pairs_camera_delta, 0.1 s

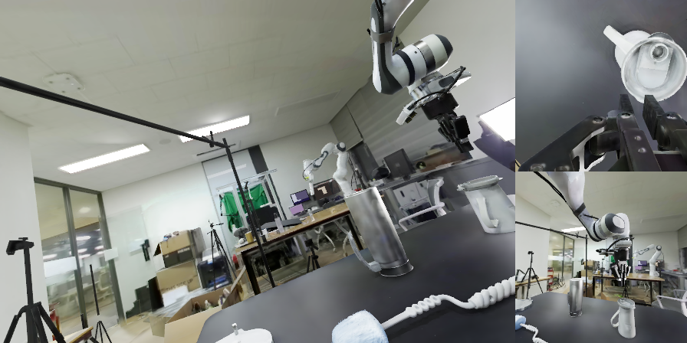R 598 -68 590, 34 92 -21, 47 3 88, 18. Camera 263, -34 -92 21

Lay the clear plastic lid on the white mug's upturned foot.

position x=+0 y=-1 z=+0 rotation rx=+0.4 ry=-0.2 rz=+0.1 grip=-1
